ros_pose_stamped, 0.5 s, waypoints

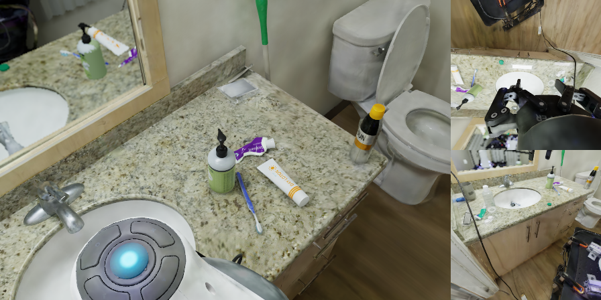R 101 466 294, 3 13 -99, -91 41 3, 88. Camera 8 336 879, 60 18 -78, 30 -95 1
pose: {position: {x: 0.1013, y: 0.4658, z: 0.2943}, orientation: {x: -0.539, y: 0.839, z: 0.047, w: 0.050}}
gripper: {position: 0.0878}

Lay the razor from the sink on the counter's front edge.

pose: {position: {x: 0.2881, y: 0.5753, z: 0.2460}, orientation: {x: -0.430, y: 0.855, z: 0.129, w: 0.260}}
